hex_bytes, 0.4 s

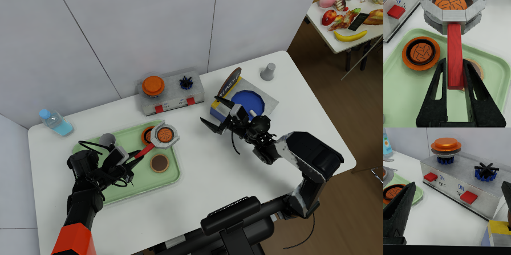R 71 742 354, -83 0 56, 56 1 83, 93. L -180 759 192, 65 46 61, 68 2 -74, 16. Camera 903, 0 93 36, 100 0 0

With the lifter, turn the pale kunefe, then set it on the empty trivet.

8008008008008008000073F285F71F6297F6936FFF
